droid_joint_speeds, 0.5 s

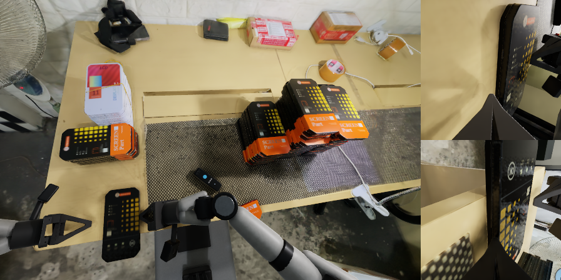R joints 11 22 -41 -105 -99 -48 -18, 248 162 15, -1 85 -53, -2 53 85, 0. L joints 12 79 -10 -99 67 55 -57, 248 308 19, 0 -82 -58, 1 -58 82, 0. Camera 264 40 583, 34 -17 -93, -12 -98 14

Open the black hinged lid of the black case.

[0.00, -0.02, -0.01, 0.00, 0.02, 0.00, -0.03, 1.00, 0.00, 0.00, 0.00, 0.00, 0.00, 0.00, 0.00, 1.00]
